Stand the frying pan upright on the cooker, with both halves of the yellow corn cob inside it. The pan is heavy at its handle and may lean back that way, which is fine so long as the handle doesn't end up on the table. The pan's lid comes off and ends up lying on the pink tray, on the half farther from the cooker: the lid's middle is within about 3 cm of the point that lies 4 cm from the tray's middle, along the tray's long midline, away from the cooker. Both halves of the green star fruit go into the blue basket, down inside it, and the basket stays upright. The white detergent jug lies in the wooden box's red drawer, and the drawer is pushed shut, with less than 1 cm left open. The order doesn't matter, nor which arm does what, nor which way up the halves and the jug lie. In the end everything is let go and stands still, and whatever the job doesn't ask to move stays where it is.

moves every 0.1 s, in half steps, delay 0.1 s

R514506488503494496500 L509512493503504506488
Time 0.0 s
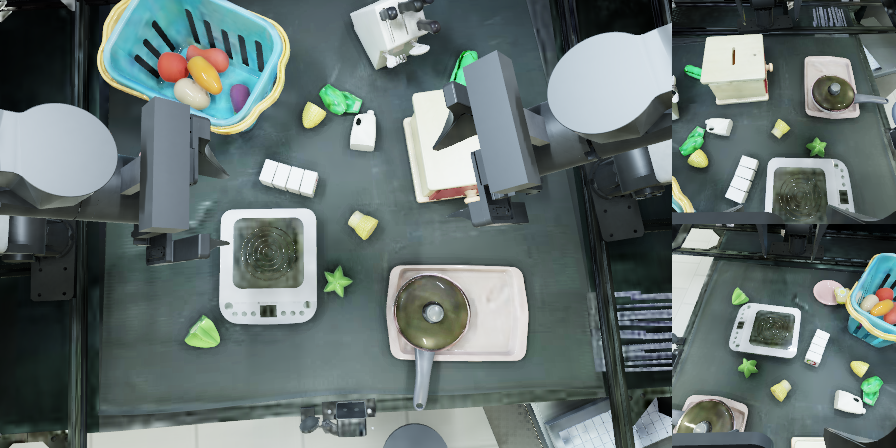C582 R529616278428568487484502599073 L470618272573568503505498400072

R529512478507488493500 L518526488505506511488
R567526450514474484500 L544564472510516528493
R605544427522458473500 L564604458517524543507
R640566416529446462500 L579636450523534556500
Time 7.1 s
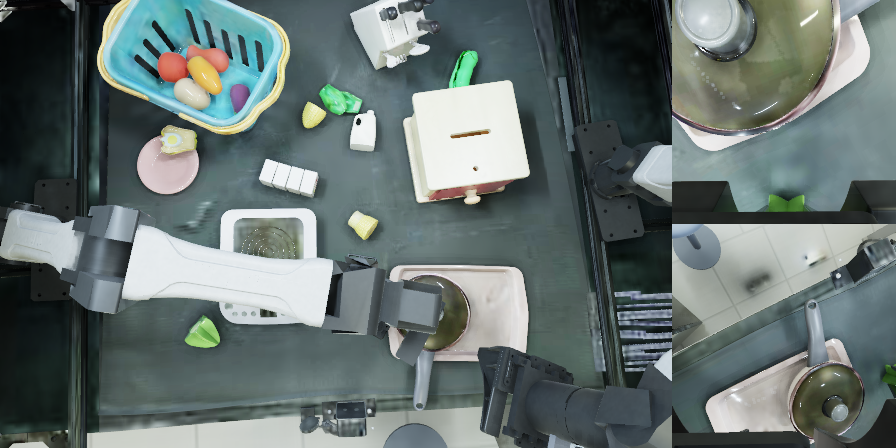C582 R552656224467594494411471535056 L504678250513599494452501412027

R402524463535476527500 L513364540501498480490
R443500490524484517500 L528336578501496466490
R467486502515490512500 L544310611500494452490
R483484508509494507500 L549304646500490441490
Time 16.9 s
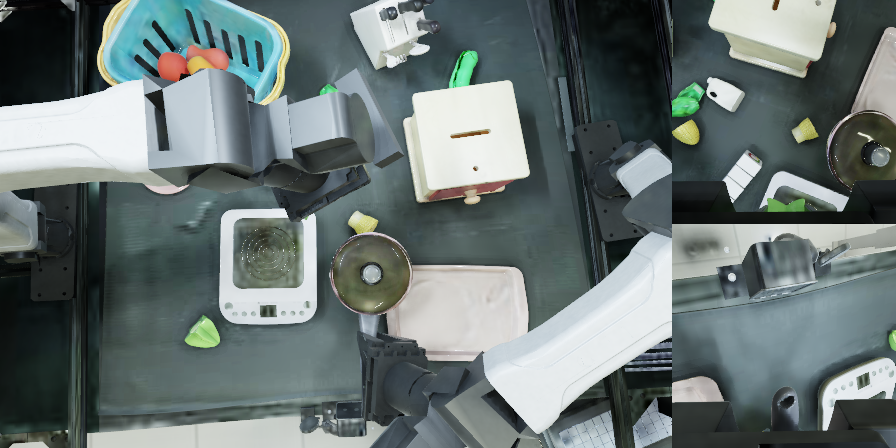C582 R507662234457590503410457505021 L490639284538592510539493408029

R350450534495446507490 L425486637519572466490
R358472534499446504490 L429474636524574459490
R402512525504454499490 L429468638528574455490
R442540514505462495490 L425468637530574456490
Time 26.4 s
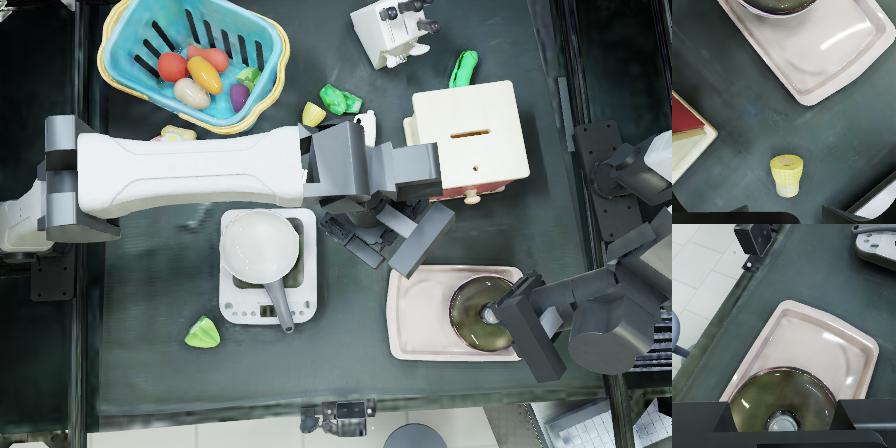C582 R559668240443576471455500589022 L510663275527594480438501421064

R479542489495510507490 L501490504503490504500
R483526492495508505490 L500486512504492501500
R485512492497506506490 L507486511502494498500
R489504494497506504490 L509492511503494496500
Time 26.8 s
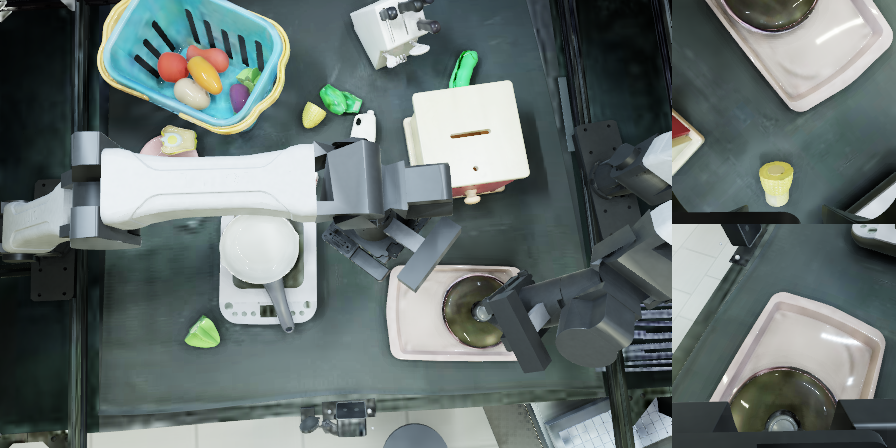C582 R558674240440575471458501591022 L510664273523595481439499421064

R492504499 L511492512503494496500
R496508501 L511494510503494496500
R496508503 L511494510
R497508504 L505498507
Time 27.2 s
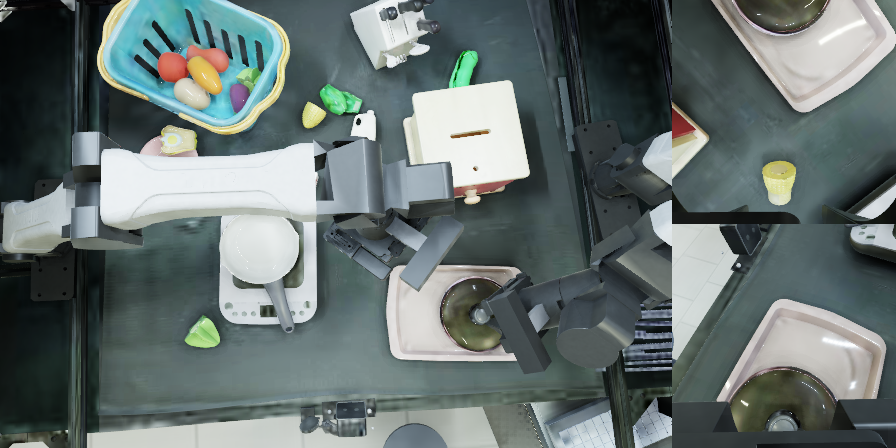C582 R557674239439573471459502591022 L511663273524595482441500420064

R498506502 L501502506
L499504504
hold
hold
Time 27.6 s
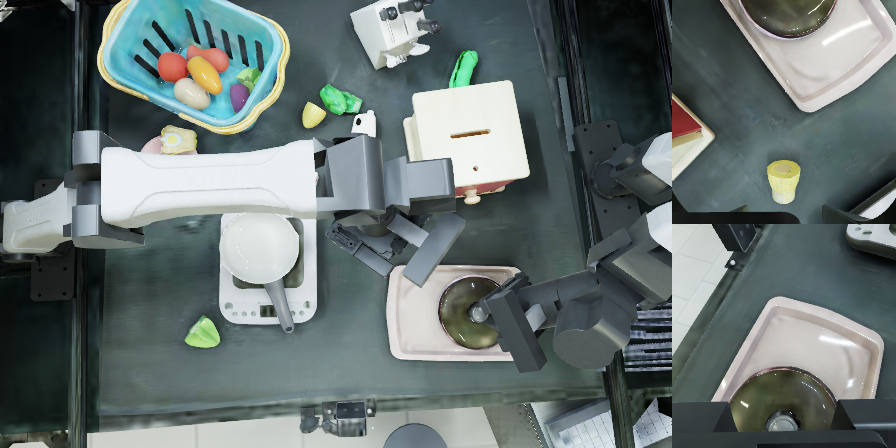C582 R557675239438574473461501592022 L511663274525595483442501419064

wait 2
L503522496
L505542495
L509566493500502502500
L517572490
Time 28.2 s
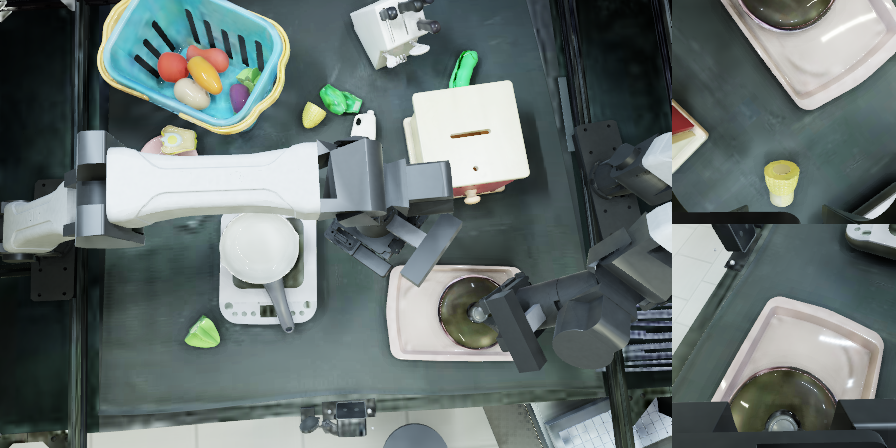C582 R557675239438574473461501592022 L510667274522596483442499419064

L528564490
L526558489
L522538489501502494500
L519520490501502494500
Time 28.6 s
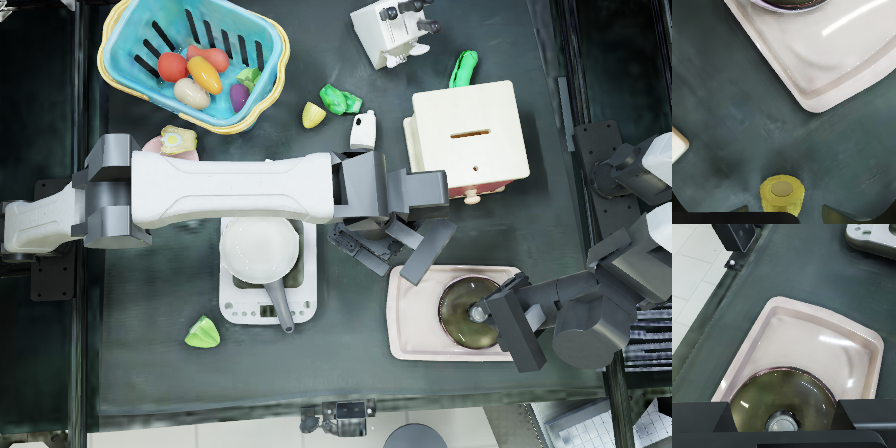C582 R557675239438574473461501592022 L511676274521596483442498419064

L515508490501502494500
L513504492
L513504492
L511504491
